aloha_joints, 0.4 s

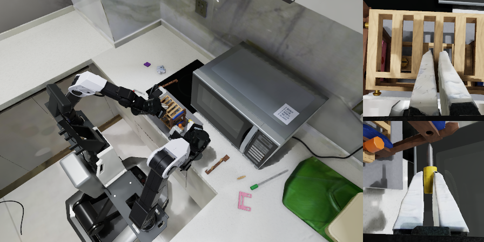R joints 7 120 -36 -60 43 -78, 413 -162 136, 59 76 -28, 52 -10 85, 15. L joints -54 130 -99 24 35 -43, 382 -11 143, 77 -1 -64, -2 -100 -1, 8. Camera 37 -514 989, 35 39 -85, 74 -67 0
[-0.945, 2.264, -1.735, 0.425, 0.616, -0.751, 0.08, 0.115, 2.096, -0.635, -1.052, 0.752, -1.359, 0.14]

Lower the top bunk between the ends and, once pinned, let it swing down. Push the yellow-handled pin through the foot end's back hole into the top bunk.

[-0.946, 2.269, -1.718, 0.403, 0.617, -0.751, 0.00, 0.115, 2.096, -0.635, -1.052, 0.752, -1.359, 0.00]
